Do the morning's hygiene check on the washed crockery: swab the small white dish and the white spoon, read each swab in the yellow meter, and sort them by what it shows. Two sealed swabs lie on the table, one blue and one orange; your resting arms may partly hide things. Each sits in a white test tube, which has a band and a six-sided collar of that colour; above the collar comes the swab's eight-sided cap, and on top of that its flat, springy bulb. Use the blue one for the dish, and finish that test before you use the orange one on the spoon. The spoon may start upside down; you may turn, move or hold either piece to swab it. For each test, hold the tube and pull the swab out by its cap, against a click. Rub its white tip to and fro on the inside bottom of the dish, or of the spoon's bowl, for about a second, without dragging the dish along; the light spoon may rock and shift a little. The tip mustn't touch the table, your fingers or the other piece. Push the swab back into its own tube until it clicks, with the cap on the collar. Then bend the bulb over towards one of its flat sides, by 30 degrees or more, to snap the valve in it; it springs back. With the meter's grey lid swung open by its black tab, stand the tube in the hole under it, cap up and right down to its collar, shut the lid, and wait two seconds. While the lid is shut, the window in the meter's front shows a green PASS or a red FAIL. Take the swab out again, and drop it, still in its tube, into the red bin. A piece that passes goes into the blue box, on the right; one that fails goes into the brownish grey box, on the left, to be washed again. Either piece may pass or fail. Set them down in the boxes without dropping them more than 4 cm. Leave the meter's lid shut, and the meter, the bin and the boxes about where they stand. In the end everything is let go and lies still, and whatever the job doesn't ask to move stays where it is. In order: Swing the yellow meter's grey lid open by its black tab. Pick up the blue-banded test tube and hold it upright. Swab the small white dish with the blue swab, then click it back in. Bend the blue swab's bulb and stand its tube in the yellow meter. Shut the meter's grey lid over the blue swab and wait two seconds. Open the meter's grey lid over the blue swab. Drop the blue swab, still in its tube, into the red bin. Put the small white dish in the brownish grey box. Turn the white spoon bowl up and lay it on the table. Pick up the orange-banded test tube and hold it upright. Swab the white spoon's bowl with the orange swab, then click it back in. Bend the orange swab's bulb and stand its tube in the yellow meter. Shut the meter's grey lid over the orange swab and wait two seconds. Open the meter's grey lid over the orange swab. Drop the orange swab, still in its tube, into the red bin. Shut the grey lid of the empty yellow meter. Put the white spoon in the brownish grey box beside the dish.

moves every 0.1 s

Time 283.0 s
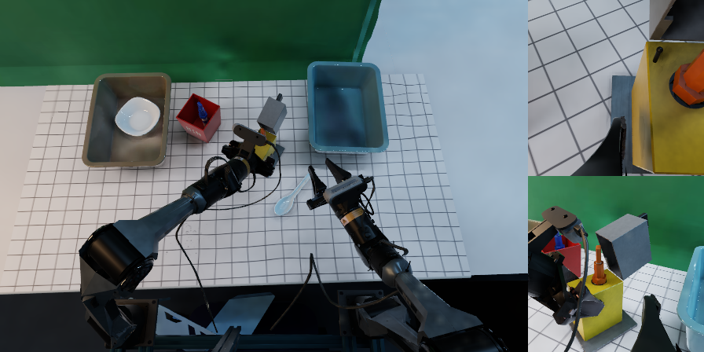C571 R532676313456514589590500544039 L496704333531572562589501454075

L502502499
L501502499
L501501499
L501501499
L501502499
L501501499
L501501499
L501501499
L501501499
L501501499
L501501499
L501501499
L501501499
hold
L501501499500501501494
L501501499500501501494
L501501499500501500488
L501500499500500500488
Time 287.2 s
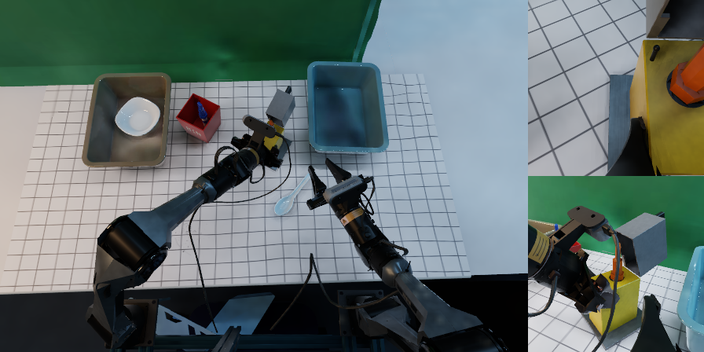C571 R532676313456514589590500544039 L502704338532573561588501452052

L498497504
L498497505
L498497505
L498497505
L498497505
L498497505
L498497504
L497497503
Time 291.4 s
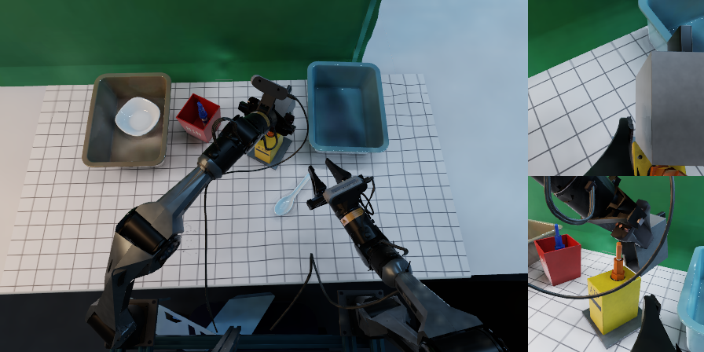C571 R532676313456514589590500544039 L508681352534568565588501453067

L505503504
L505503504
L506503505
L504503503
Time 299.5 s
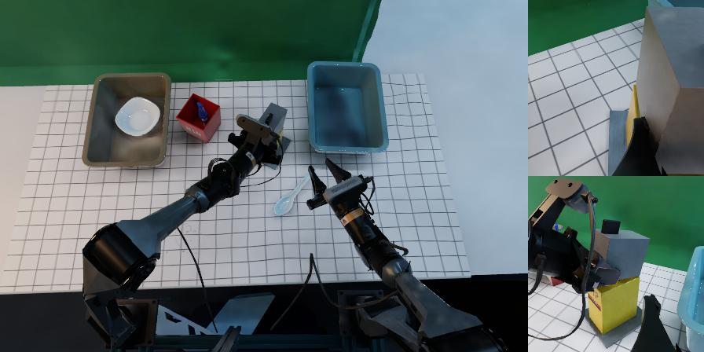C571 R532676313456514589590500544039 L502693340538556574589500454048

L499519496497501503500
L499519496497501503500
L499519496497501503500
L499519496497501503500
L499519496497501503500
L499519496496501503500
L499519496497501503500
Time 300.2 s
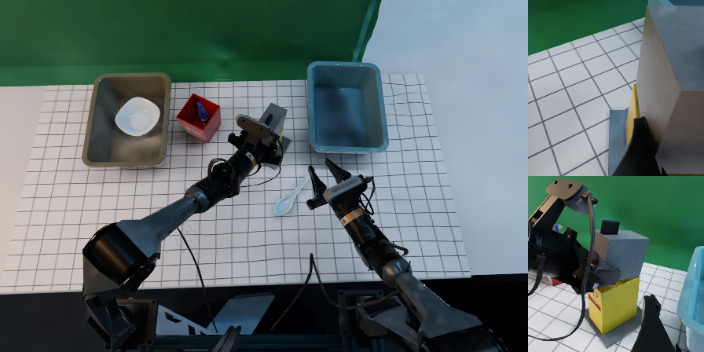C571 R532676313456514589590500544039 L502694340538556574589500454048

L499518496497501503500
L499517496497500502500
L499517497497500502500
L499517497497500502500
L499517497497501502500
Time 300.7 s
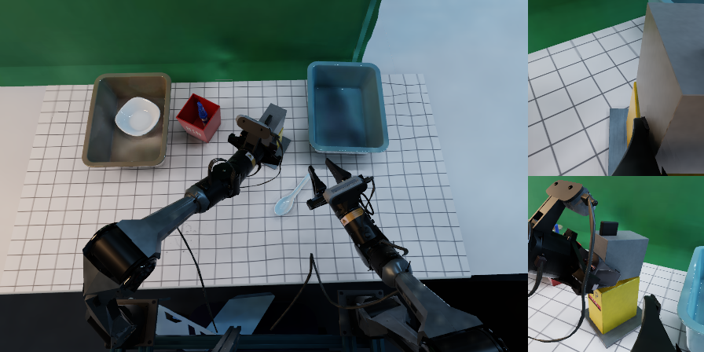C571 R532676313456514589590500544039 L502694340538556574589500454048

L499516497497501502518
L499516496497501502518
L500515496498501502510
L500511497
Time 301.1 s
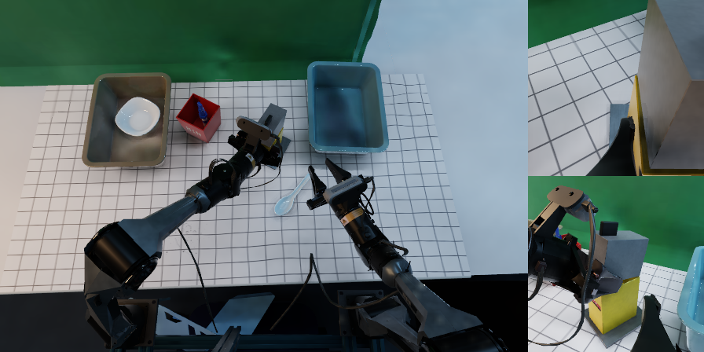C571 R532676313456514589590500544039 L501696339537557573589501454065

L500510497
L500510497
L500510497
L500510498
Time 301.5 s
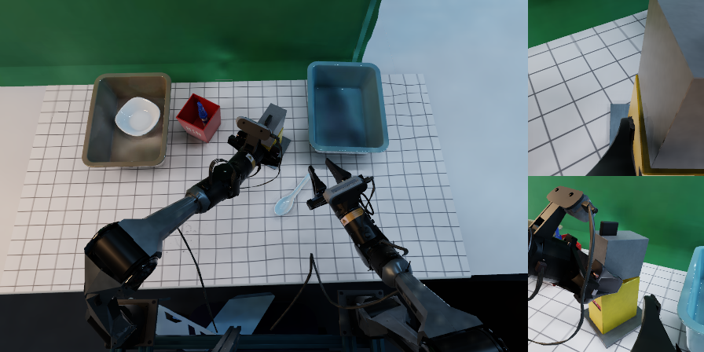C571 R532676313456514589590500544039 L501696339537557573589501454065

L495507489497501503500
L490505480496502505500
L484491470496503505500
L482477464496503504500
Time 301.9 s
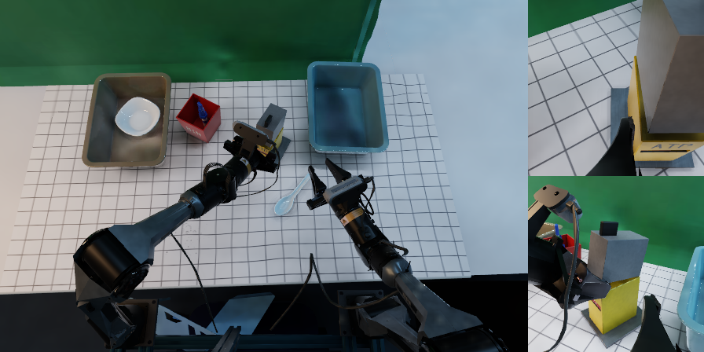C571 R532676313456514589590500544039 L498694333537561570588502452065

L484461468498503502500
L487453473499504500500
L493469483499503499500
L497488489
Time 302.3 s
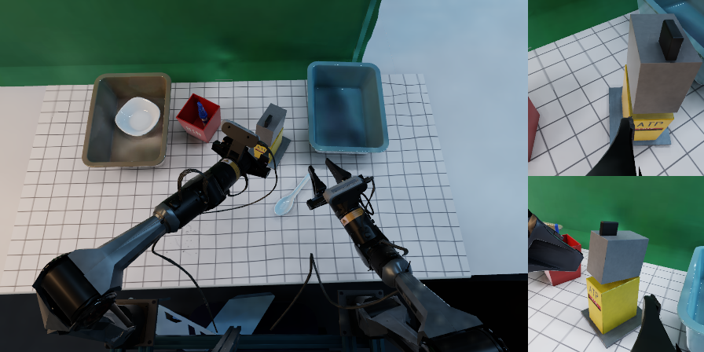C571 R532676313456514589590500544039 L494680326539561569587500450065

L499502495
L499505498
L499504498
L499504498
L499505498
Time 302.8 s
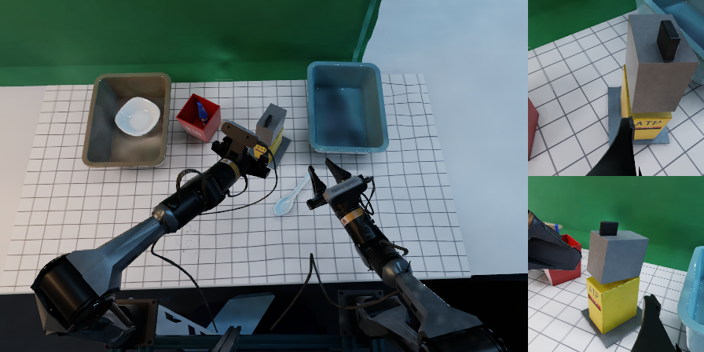C571 R532676313456514589590500544039 L494680326539561569587500450065

L499504498
L499504498
L499504498
L499504498
L499504498
L499504498
L499504498
L499504498
L499504498
L499504498
L500503498
L499503498
L500503498
L500503498
L500503499
L500503498
L500503498
L500503499
L500503498500501501460
L500503498500501501460
L500503499499500501460
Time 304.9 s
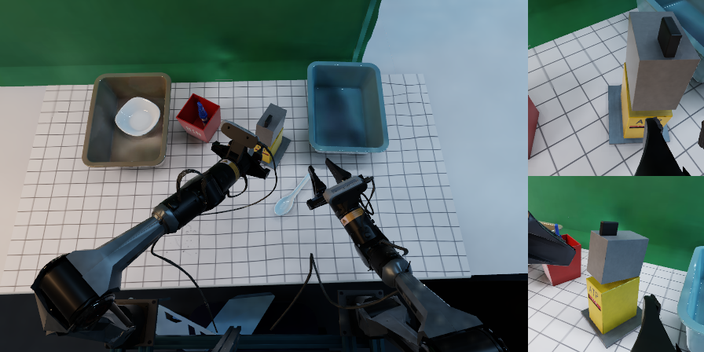C571 R532676313456514589590500544039 L494680326539561568587500450026

L500502499499500501474
L500502499500500501487
hold
hold
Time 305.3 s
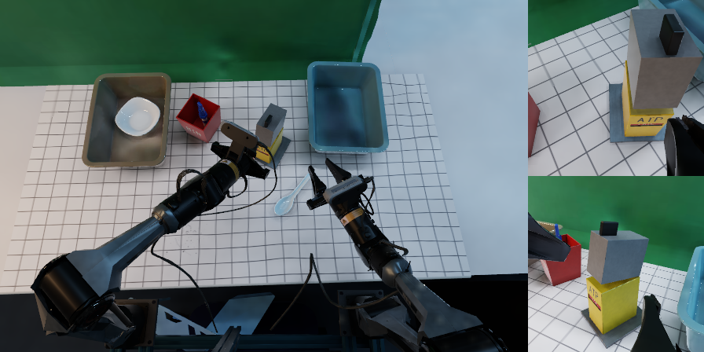C571 R532676313456514589590500544039 L494681325539562568587501450003

L501501499
L501501499
L501490498
L501478498
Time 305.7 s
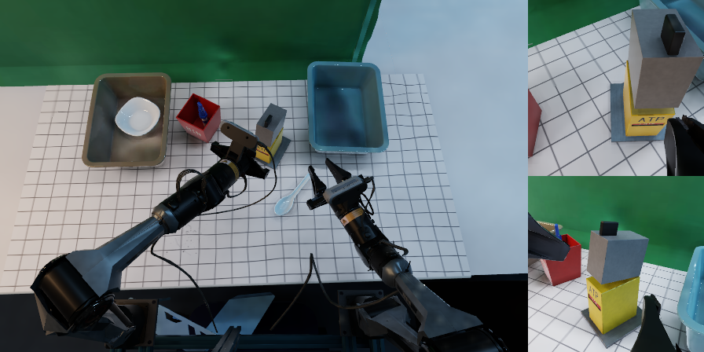C571 R532676313456514589590500544039 L493680326538562568587501451003

L507463507
L512454515
L518467525
L520489532
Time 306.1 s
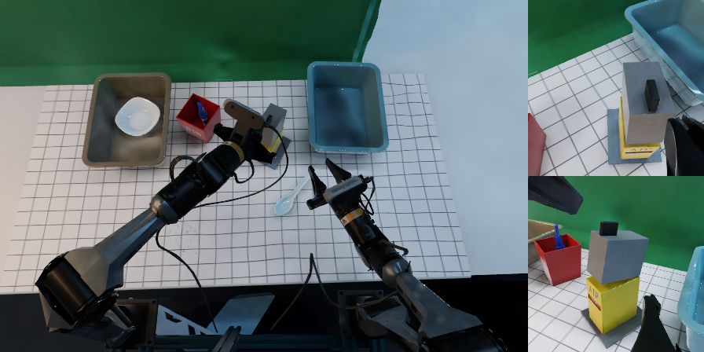C571 R532676313456514589590500544039 L498665331540560569586501449003

L521504536
L513508526
L507516515
L504522509
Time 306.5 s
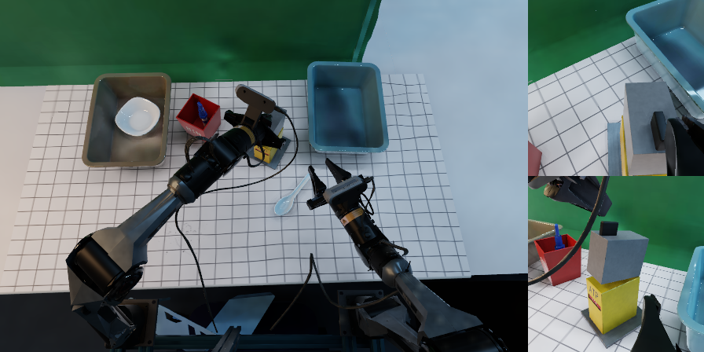C571 R532676313456514589590500544039 L502668338539562568586501449003

L502527504
L499530500
L498527498
L497523497
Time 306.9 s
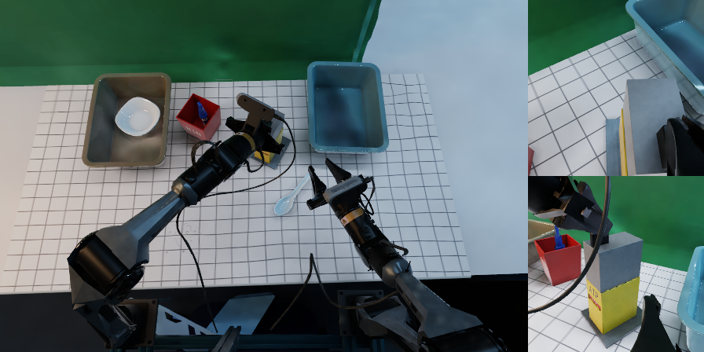C571 R532676313456514589590500544039 L502675338540561568586501449003

L497517498
L497516499
L497517499497499502500
L497517499497499502500
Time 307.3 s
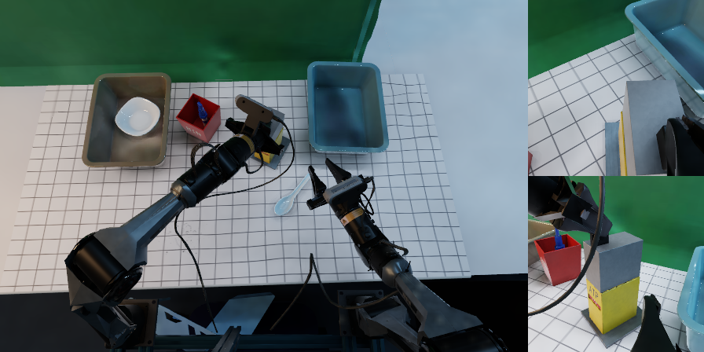C571 R532676313456514589590500544039 L502675338541559569586500449003

L497506498497499502500
L497496498497499503500
L490491487497499503500
L484486476
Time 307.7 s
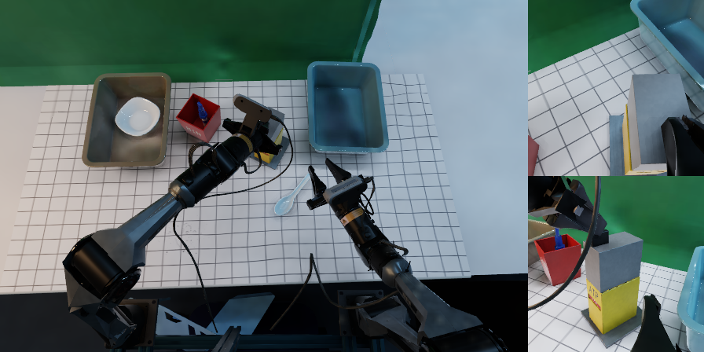C571 R532676313456514589590500544039 L500674336538562569587501451003

L487487477
L489498476
L490510478
L491514479
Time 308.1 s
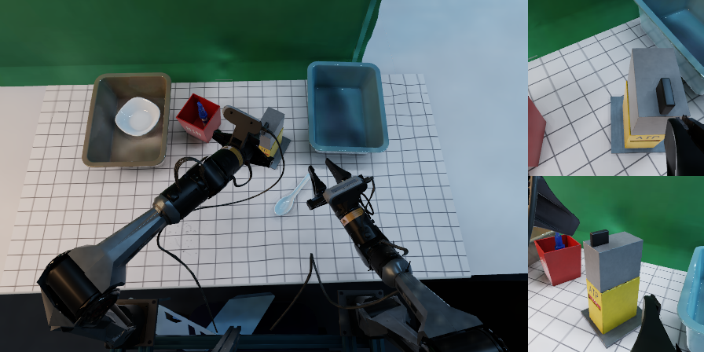C571 R532676313456514589590500544039 L495673328537564568587501451003

L494510484
L499508491
L502508496
L504508498
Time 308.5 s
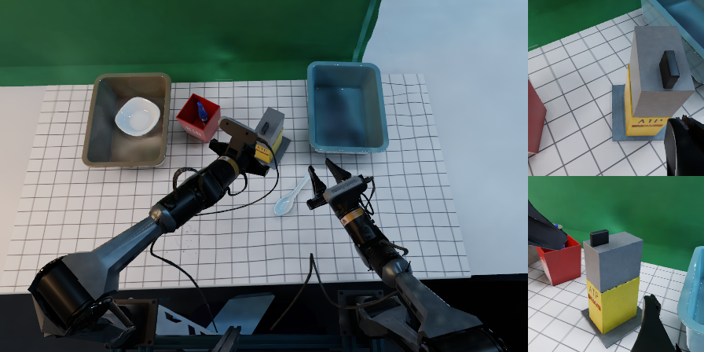C571 R532676313456514589590500544039 L493677325537563568588501452003

L504508499
L505508499
L505509499
L504511499
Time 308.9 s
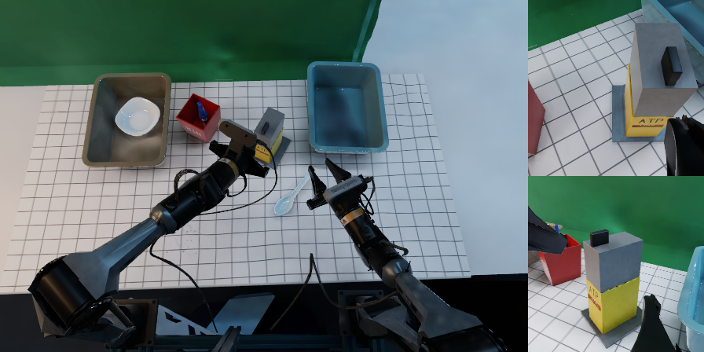C571 R532676313456514589590500544039 L493678325537562569588501452003

L504511499
L504508499
L505506499
L504505499
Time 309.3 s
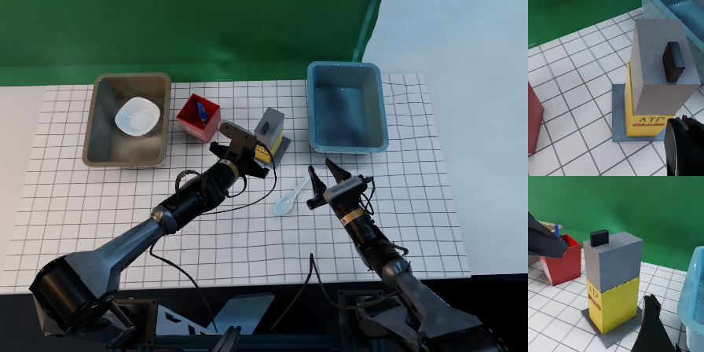C571 R532676313456514589590500544039 L493679325537562569588501452003

L504505499
L504505499
L504505499
L504505499
L504505499
L504505499
L504505499
L504505499
L504505499
L504504499
L503503499
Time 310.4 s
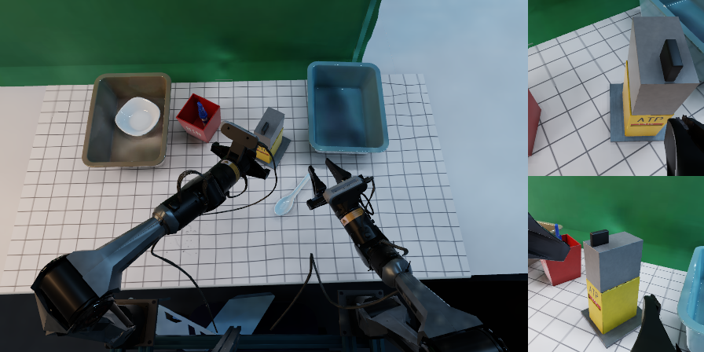C571 R532676313456514589590500544039 L494680325538562569587501451003

L501501499
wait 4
L504500506
L507499512
L513495523
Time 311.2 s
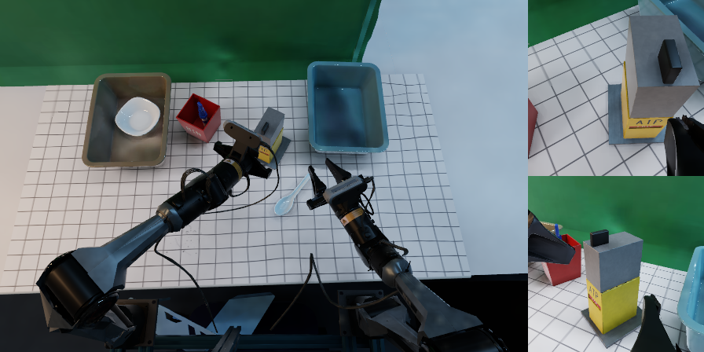C571 R532676313456514589590500544039 L496681327539562568587501450003

L516491531501500499500
L515483532502500499500
L511477531502500499500
L510476532503500498500
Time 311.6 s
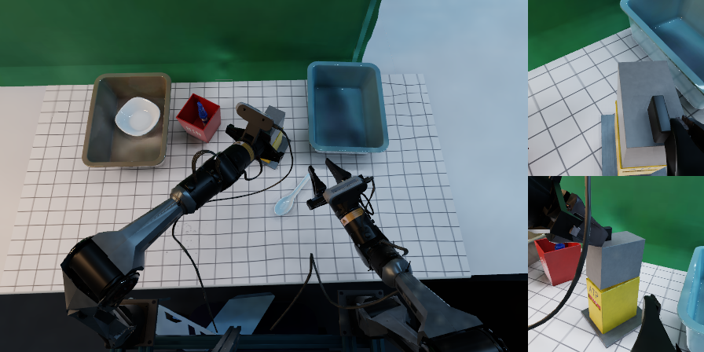C571 R532676313456514589590500544039 L503676336542559569585501448003

L510477534503500498500
L510482537503500498500
L511487538503501498500
L514492537503501498500
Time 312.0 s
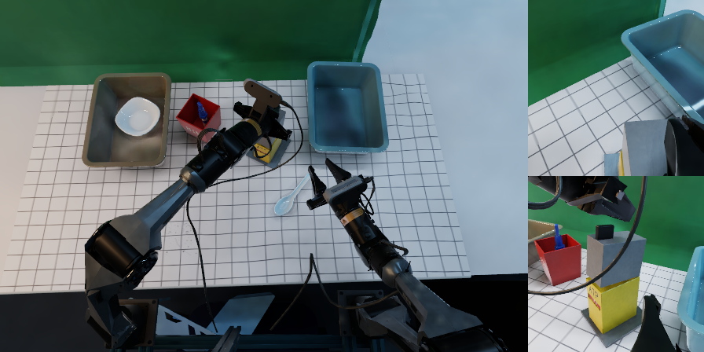C571 R532676313456514589590500544039 L508671348545554571584501446003

L516495536504502497500
L516500536504502497500
L514503534503501497500
L508503524
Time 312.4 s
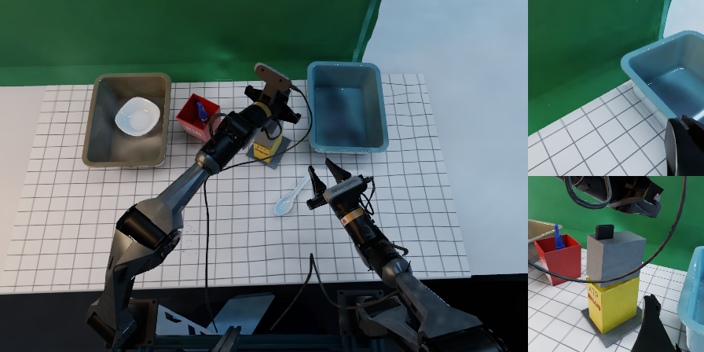C571 R532676313456514589590500544039 L514672360548549573583501444003

L506505519501501498500
L505504517502501498500
L504504517
L503503515502500498500
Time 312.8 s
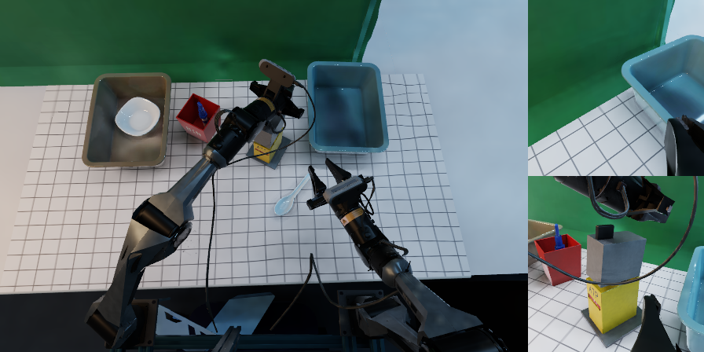C571 R532676313456514589590500544039 L517675365550547573582501443003

L501501512
L500501509
L499502507
L499503506
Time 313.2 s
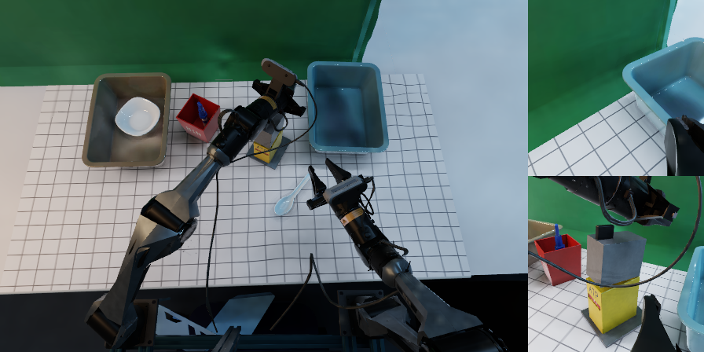C571 R532676313456514589590500544039 L519677368550546574582501443003

L499503506500500499500
L498503507
L497500506
L497497504
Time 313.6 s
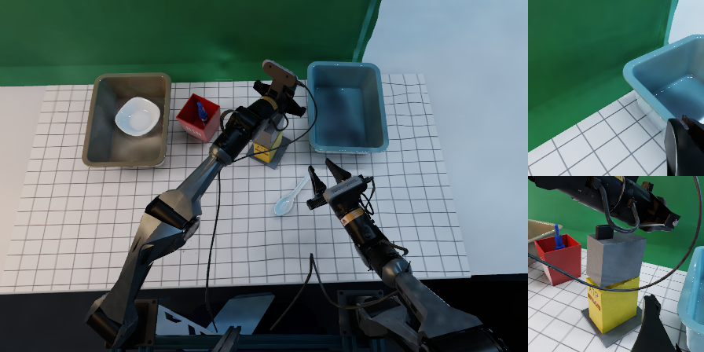C571 R532676313456514589590500544039 L519679369550545573582501443003

L496496503
L496495502
L496495502
L496495502
L496495502
L496495502
L497495502
L497495502
L497495501
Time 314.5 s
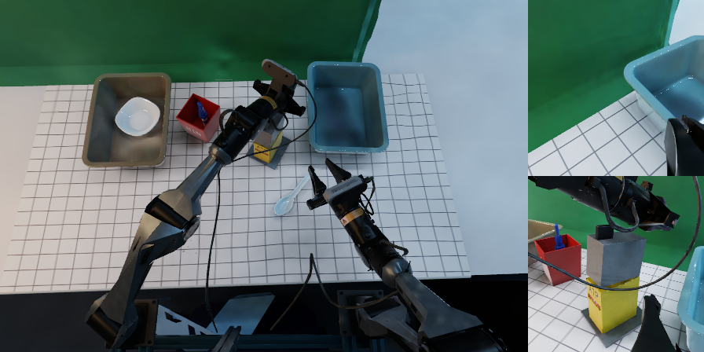C571 R532676313456514589590500544039 L519679369550545574582501443003

L497496501
L497497501
L497497501
L497497501
L497496501
L497496501
L497496501
L497496501
L497496501
L498497501
L498497501
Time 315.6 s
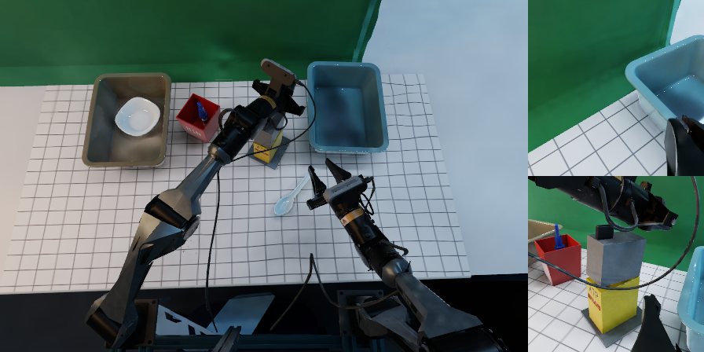C571 R532676313456514589590500544039 L518679370550546573582501443003

L499496500
L500496500
L500496500
L500496500
L496488492
L491481484499499501500
L483470470498497500500
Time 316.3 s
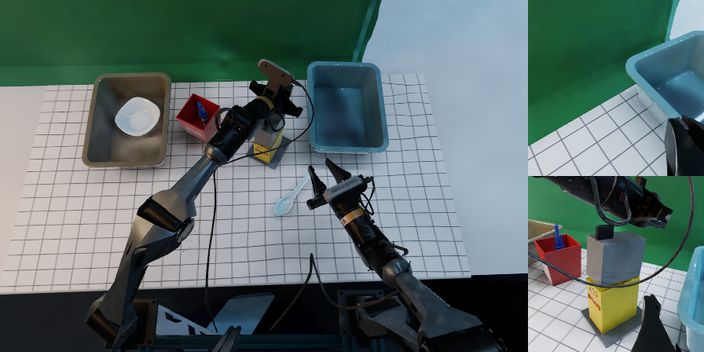C571 R532676313456514589590500544039 L515677366549548572583500444003

L478461460499496500500
L479466457500496500500
L483472459
L484481462500498499500
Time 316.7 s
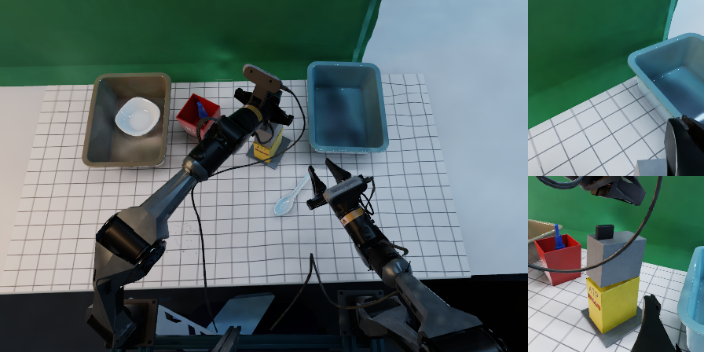C571 R532676313456514589590500544039 L507666353545550574586500448003

L490490474
L490500474499499500500
L488510470498500502500
L486516465497500503500
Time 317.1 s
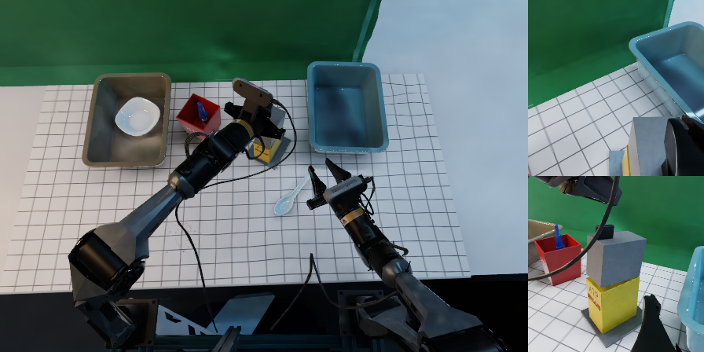C571 R532676313456514589590500544039 L502666343543553573587499450003

L492510475
L493514478498501502500
L494520479498501502500
L494524479497501502500
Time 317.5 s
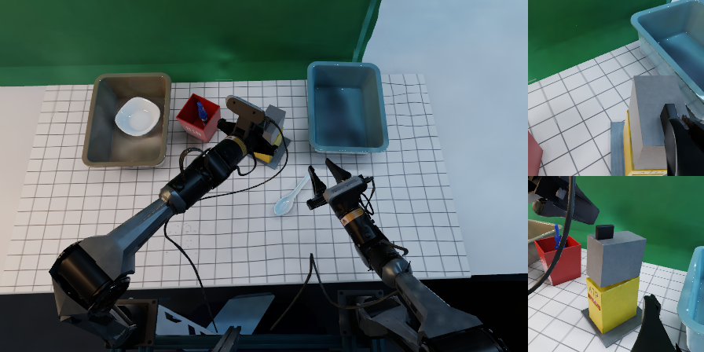C571 R532676313456514589590500544039 L498672336540557571587500451003

L496522481498501502500
L498514486
L499510488499501501500
L500508489
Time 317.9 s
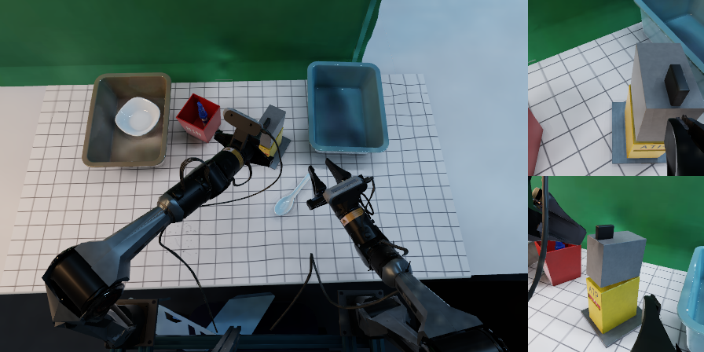C571 R532676313456514589590500544039 L496677331538560570588500452003

L501508490499502501500
L501508491
L501508491
L502507491500502501500
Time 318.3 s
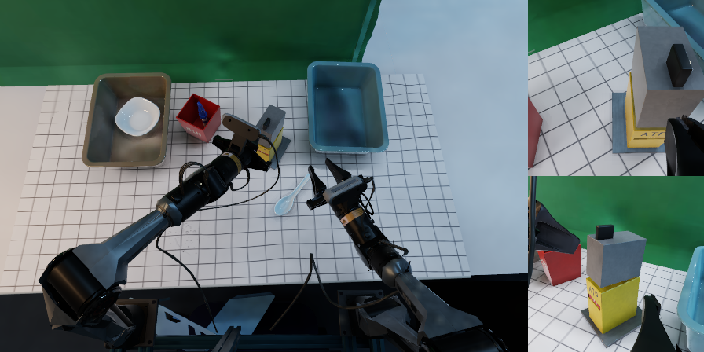C571 R532676313456514589590500544039 L494680329538562569587501452003

L502507492
L502506492499502501500
L502504494
L503502495
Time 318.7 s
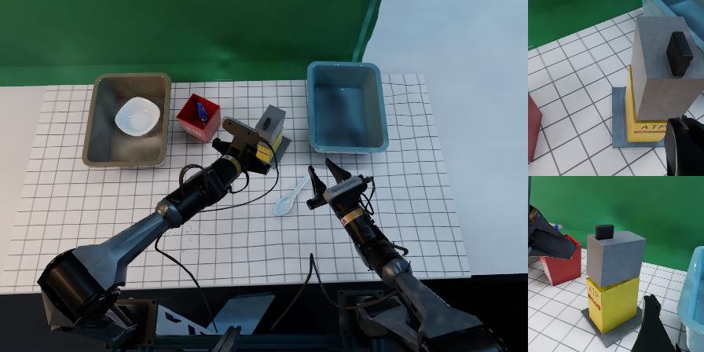C571 R532676313456514589590500544039 L494681328538562569587501451003

L503502496
L503502496
L503502496
L503502496
L503502496
L503502496
L502502497
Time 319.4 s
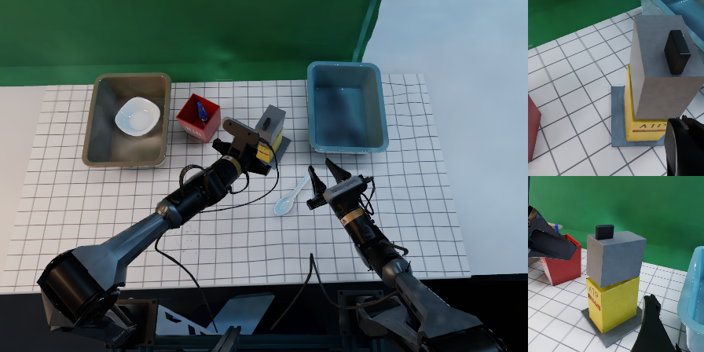C571 R532676313456514589590500544039 L494681328538563568587501451003

L502501497
L503501497
L503501498
L503501498
L502501498
L502501498
L502501498
L502501498
L502501498
L503500498
L503500499
hold
